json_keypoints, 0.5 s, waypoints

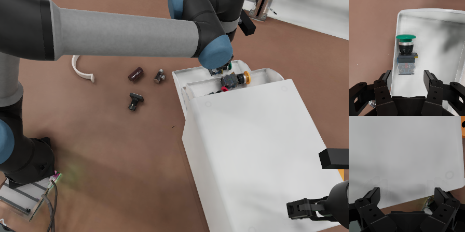R 141 -239 322, -3 -2 -100, 39 -92 1, 85. L 540 86 165, -2 -2 -100, -71 -71 3, 51. Camera -1 -1 832, 39 18 -90, 41 -91 0
{"right": {"points": [144.1, -236.9, 442.4, 120.6, -190.6, 322.1, 161.2, -287.3, 322.7]}, "left": {"points": [543.0, 87.5, 284.8, 515.1, 60.8, 165.8, 565.2, 110.6, 163.9]}}

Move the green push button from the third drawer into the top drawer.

{"right": {"points": [144.1, -236.9, 442.3, 120.6, -190.6, 322.0, 161.1, -287.4, 322.7]}, "left": {"points": [544.6, 81.4, 244.6, 521.0, 56.8, 124.3, 569.6, 108.0, 125.0]}}
